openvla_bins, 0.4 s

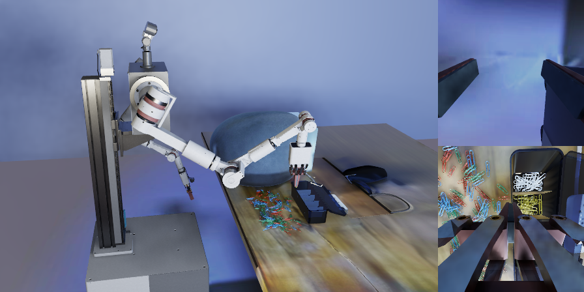R 327 155 1831, -1 85 53, 100 -3 7, 0. L -170 312 2668, 30 88 38, 18 34 -92, 78. Base. Camera 873, 0 -94 -34

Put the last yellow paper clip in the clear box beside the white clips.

145 132 135 124 126 128 0 128 128 128 128 128 128 255 128 128 128
